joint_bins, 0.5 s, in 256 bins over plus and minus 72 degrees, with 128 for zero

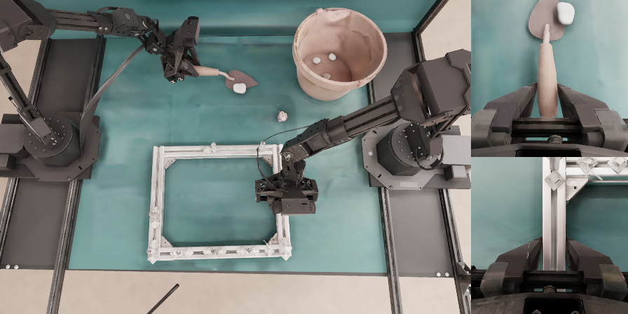R joints 10 16 32 -135 -47 64, -166 -138 22, -52 -2 -85, -4 100 0, 30. L joints 46 13 30 125 -34 -87, 241 109 47, -5 -60 -80, -100 6 2, 27. Camera -302 -6 895, 31 -1 -95, 2 -100 1

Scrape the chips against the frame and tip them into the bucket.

128 128 128 128 128 128 0 113 124 134 125 133 127 87
